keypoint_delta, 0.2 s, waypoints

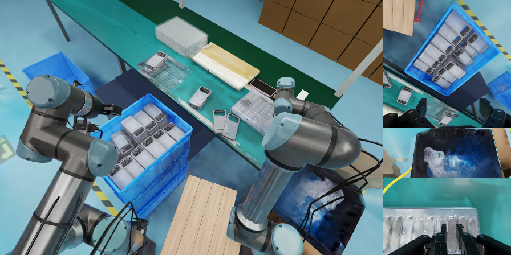R 524 975 628, 24 94 -24, -71 0 -71, 20. L -293 618 465, 4 88 48, -100 1 6, 88. Camera 1039, 2 84 55, 100 -3 0

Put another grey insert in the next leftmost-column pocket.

R500506500503500502496500495 L500500500495500500504500500
